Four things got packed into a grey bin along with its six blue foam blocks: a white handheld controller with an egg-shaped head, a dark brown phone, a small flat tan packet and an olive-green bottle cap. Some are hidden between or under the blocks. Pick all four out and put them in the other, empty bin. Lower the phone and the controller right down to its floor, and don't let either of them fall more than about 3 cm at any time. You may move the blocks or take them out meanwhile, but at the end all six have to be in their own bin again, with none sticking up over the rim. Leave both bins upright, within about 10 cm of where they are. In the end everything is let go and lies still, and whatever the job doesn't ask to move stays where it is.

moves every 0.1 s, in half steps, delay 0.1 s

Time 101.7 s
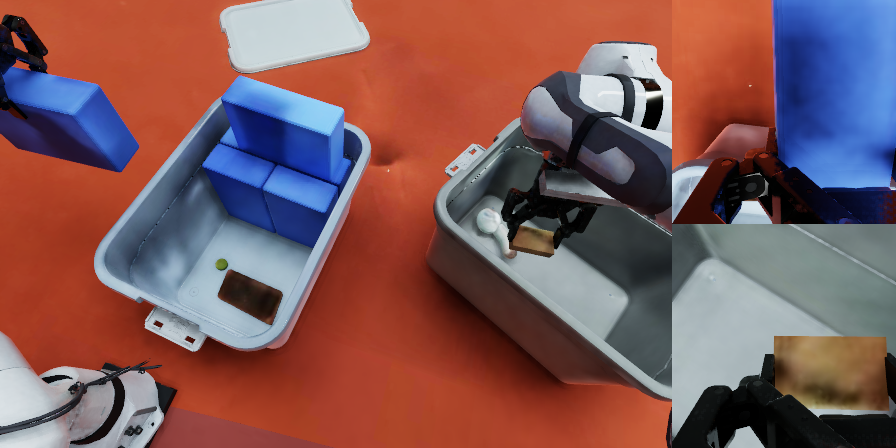C563 R594662323495589454402505520075e580562243 L375609365500600500526500597071e365547245

R503640501
R503640501
R503632501
R503622501
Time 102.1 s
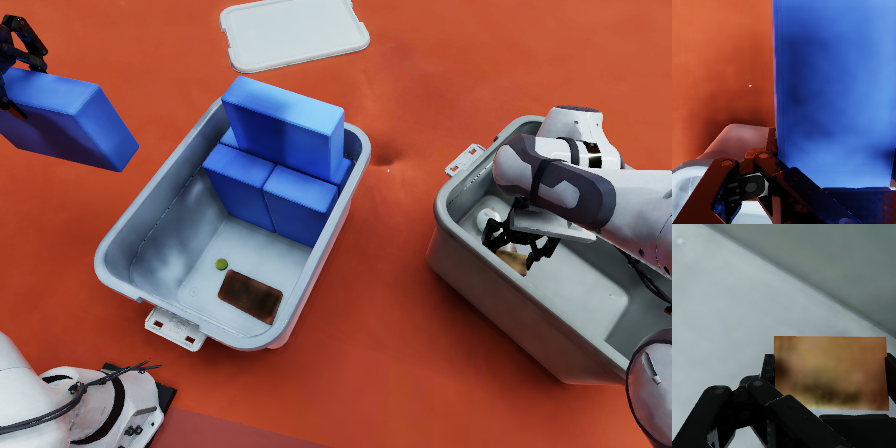C563 R594692323494589454402504521075e582570251 L375609365500600500526500597071e365547245

R503586503
R503562501
R501534502
R500528500
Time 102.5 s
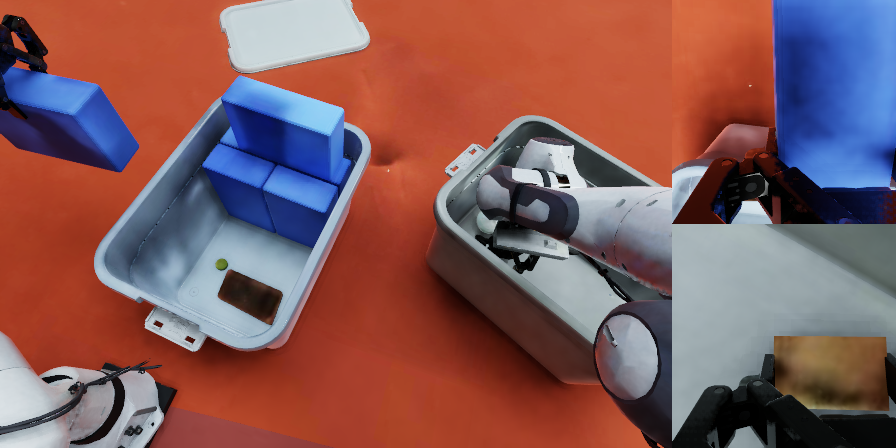C563 R595709323494589454402504521075e583578258 L375609365500600500526500597071e365547245

R503516501
R503506501
R501498502499502498514
R499498498499502498513
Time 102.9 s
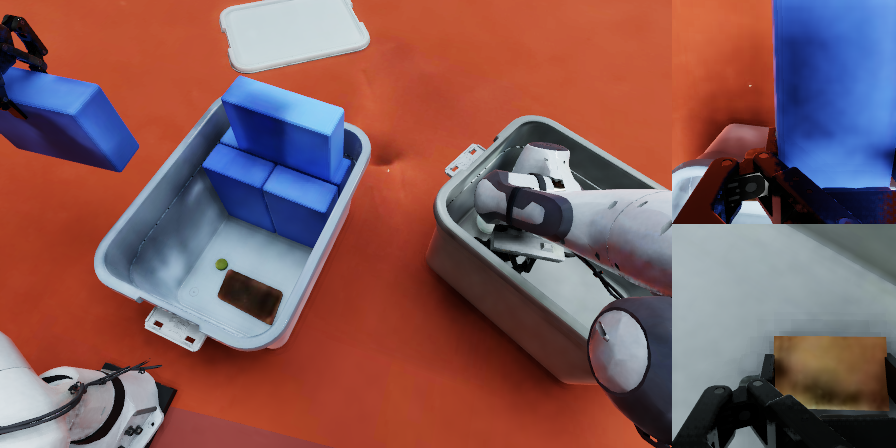C563 R595712323494589455402504521075e584579259 L375609365500600500526500597071e365547245

R499500498500500500513
R501500497500500500506
hold
hold
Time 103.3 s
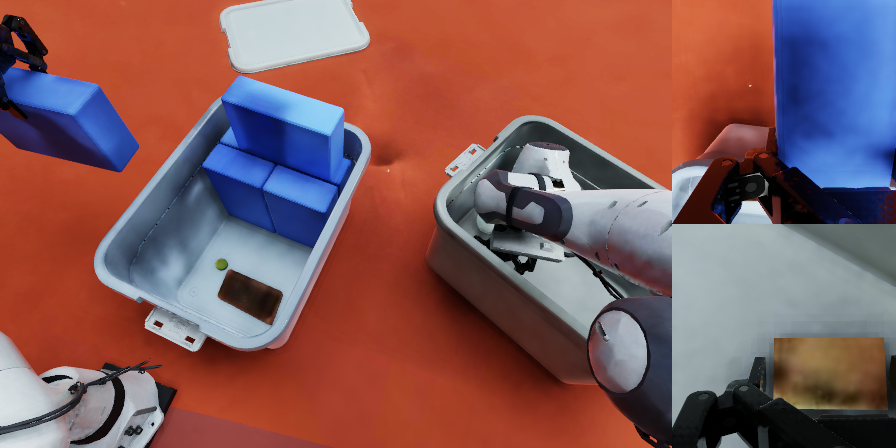C563 R595712323494589454402505521088e583579259 L375609365500600500526500597071e365547245

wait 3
R498484501
R498468501
R497434499
R497414497
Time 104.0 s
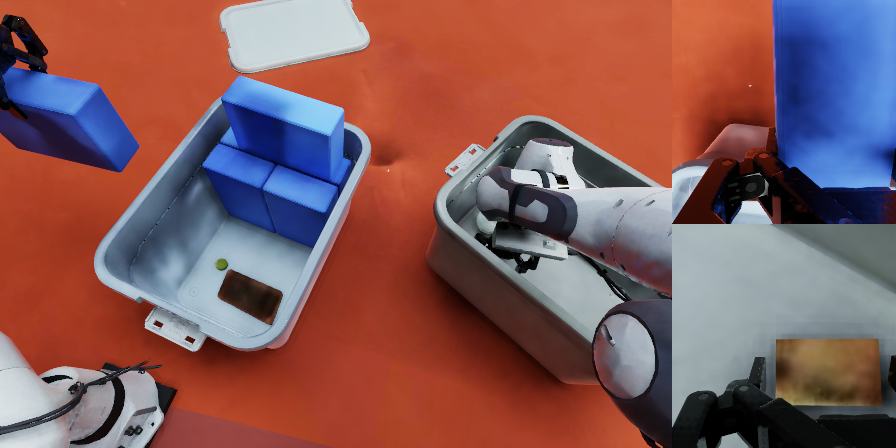C563 R595707323494589455402505522088e583577257 L375609365500600500526500597071e365547245

R497384497
R495368498
R495358498
R495360498
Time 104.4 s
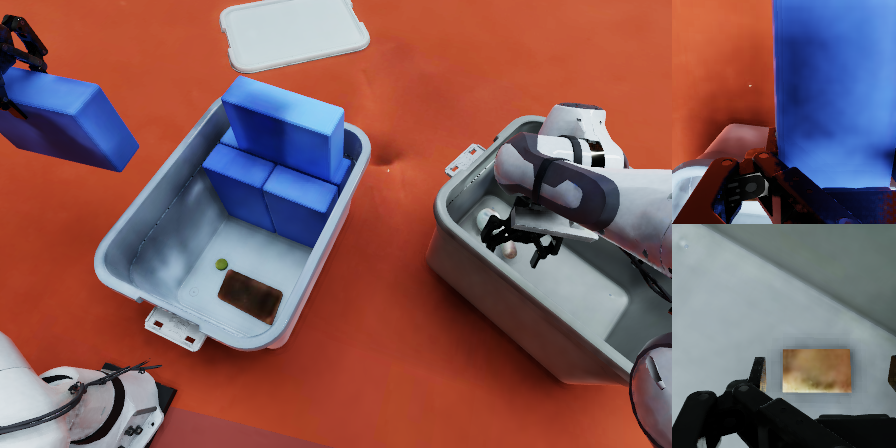C563 R595683323495589455403505522088e581567249 L375609365500600500526500597071e365547245

R487364499500496500500
R478364500500494500500
R455370500503488501464
R443378502504484500464
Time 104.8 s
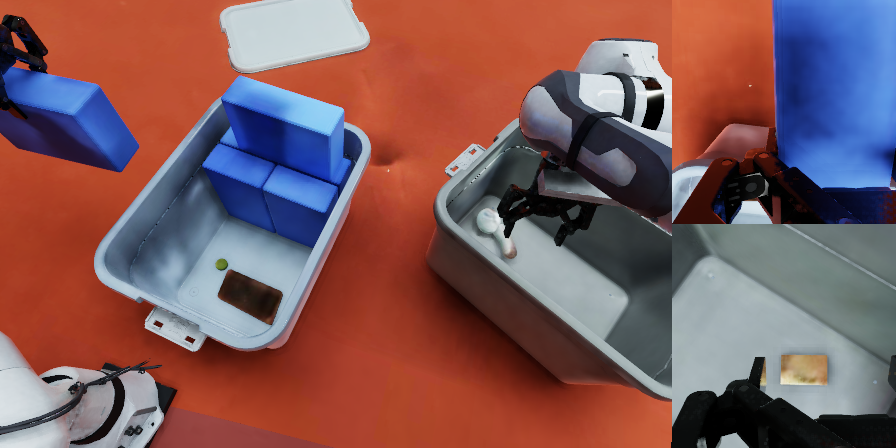C563 R591654323496590456402505519086e578559240 L375609365500600500526500597071e365547245

R417402502508478499467
R403420503511472500477
R387450502513468501487
R384468504513468501500
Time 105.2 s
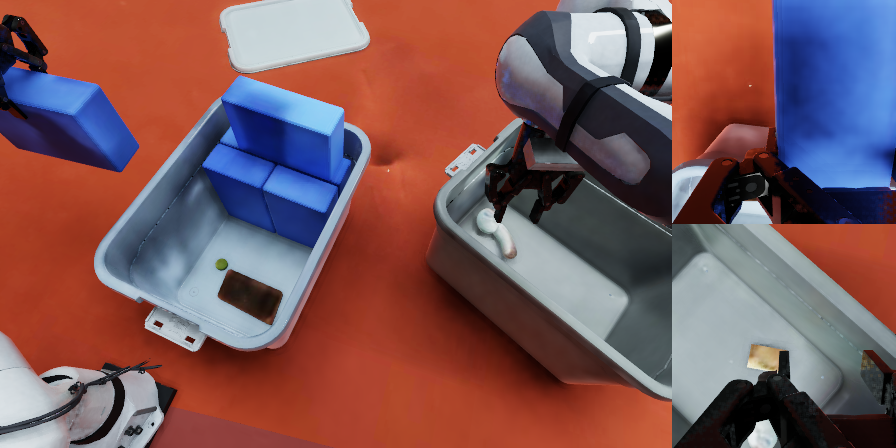C563 R573634324503593462400503501054e573554232 L375609365500600500526500597071e365547245

R380490505514466503500
R378498506514464503500
R380500505513466506500
R377498504513466506500
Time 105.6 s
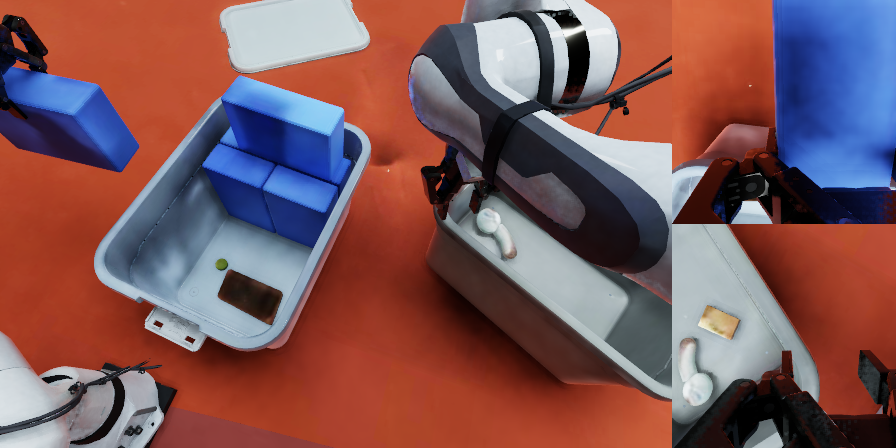C563 R547631325508596474403502476052e567551227 L375609365500600500526500597071e365547245

R376498506514466508500
R376500506514464508500
R378498506512464508500
R377498508510464509500
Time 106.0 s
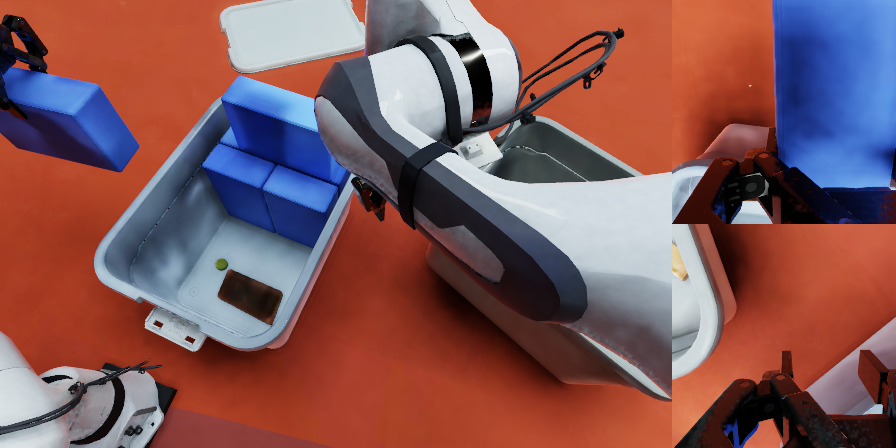C563 R520630326508599486413500452052e562551226 L375609365500600500526500597071e365547245

R375498509509466512500
R375498509509466512500
R375498509509464512500
R375498509509464512500
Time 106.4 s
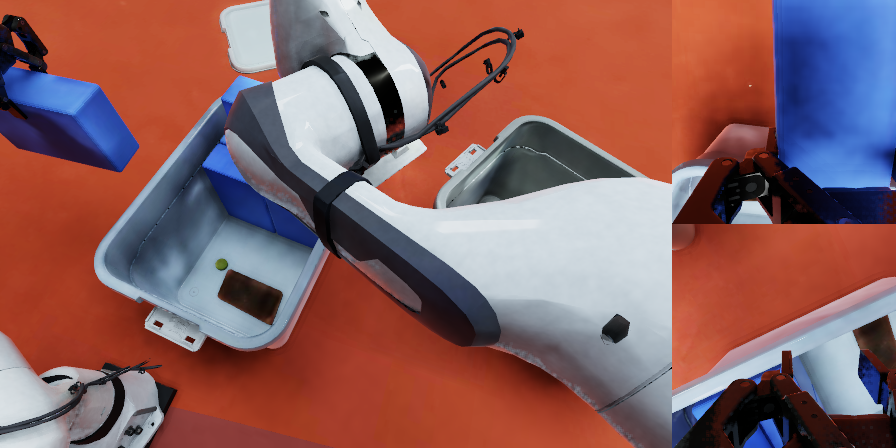C563 R493630327502600494428498430052e556554230 L375609365500600500526500597071e365547245

R375500509507464512500
R375498509505464513500
R375508509505466513500
R374522512505466513500
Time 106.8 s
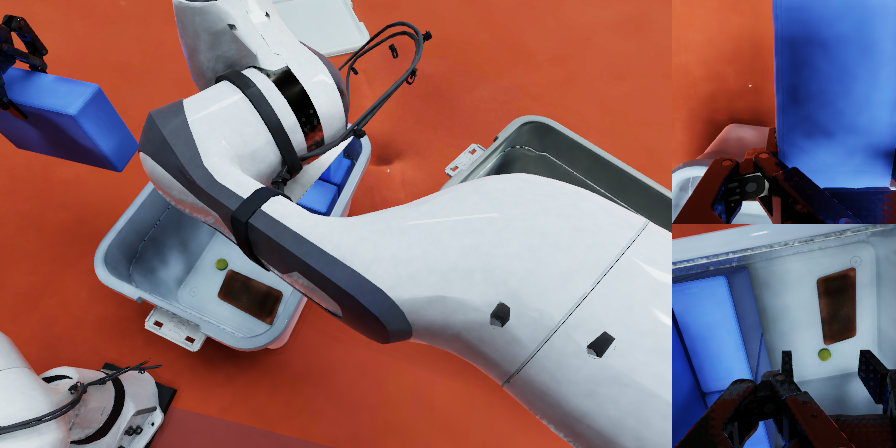C563 R467630327494600499450496414052e549560237 L375609365500600500526500597071e365547245

R382550511502468512500
R389566512501470513500
R409592513502478510500
R423608512501482508500
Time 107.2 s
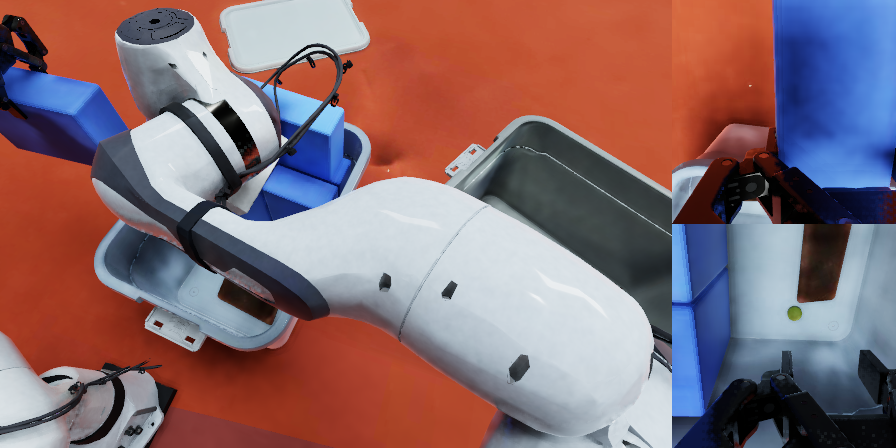C563 R443641329485599498471494405052e539572246 L375609365500600500526500597071e365547245

R443626509501488504500
R459632511501494502500
R475636512
R479636508
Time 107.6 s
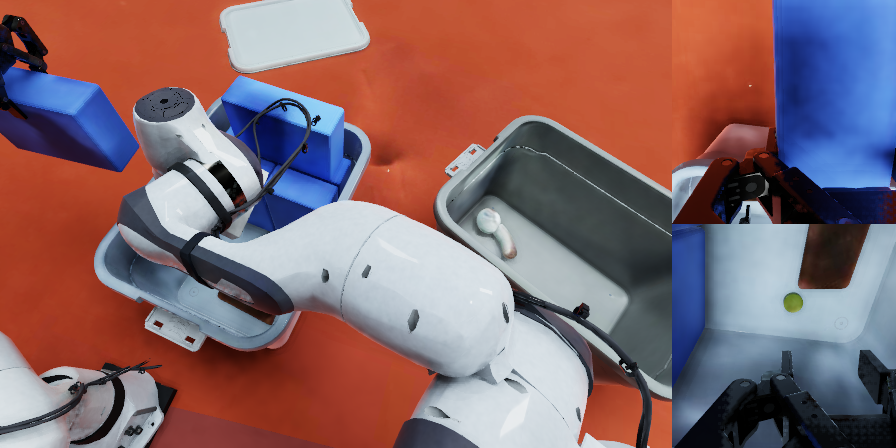C563 R432668330482598497478493403052e533585252 L375609365500600500526500597071e365547245

R484624508
R486610508
R490574508
R492552507
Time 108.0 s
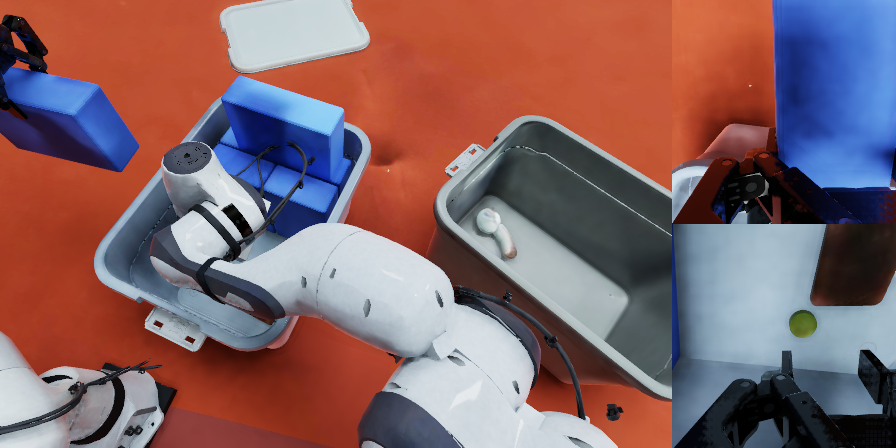C563 R429692331482598497478493403052e528596256 L375609365500600500526500597071e365547245

R498520505
R499506503
hold
hold
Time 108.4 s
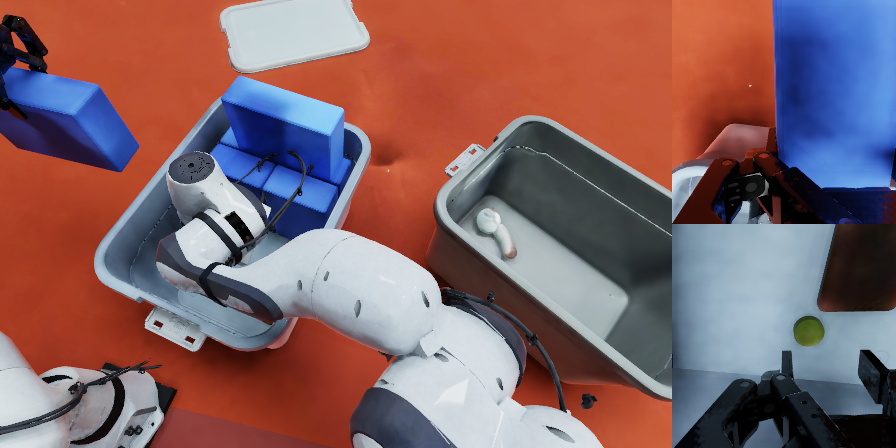C563 R428697331482598498478494403052e527600256 L375609365500600500526500597071e365547245

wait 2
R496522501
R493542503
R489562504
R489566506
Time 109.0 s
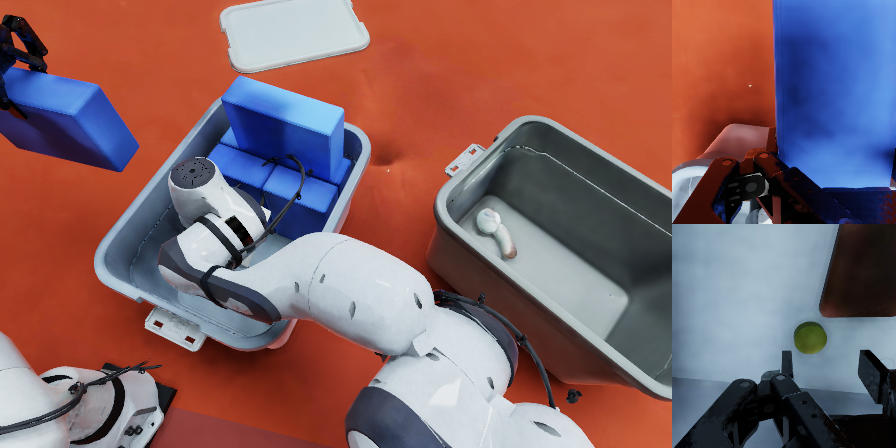C563 R428702331482598497478493403052e526604257 L375609365500600500526500597071e365547245

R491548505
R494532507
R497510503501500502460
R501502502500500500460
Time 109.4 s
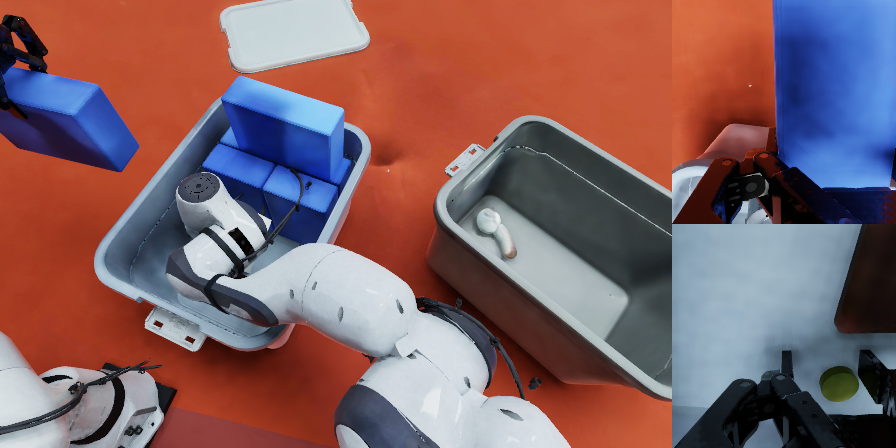C563 R426712332482598498478494403050e523611257 L375609365500600500526500597071e365547245

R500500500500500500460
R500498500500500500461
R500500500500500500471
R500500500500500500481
